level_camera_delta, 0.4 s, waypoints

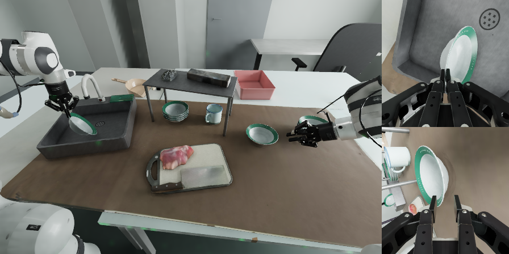R 457 547 554, -69 61 40, 52 80 -31, 30. L -595 449 632, -10 99 -9, 84 14 53, 5. Camera 623, -1 65 76, 100 2 0

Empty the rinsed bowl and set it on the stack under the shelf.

R500500500500500500501 L501494507506501494496
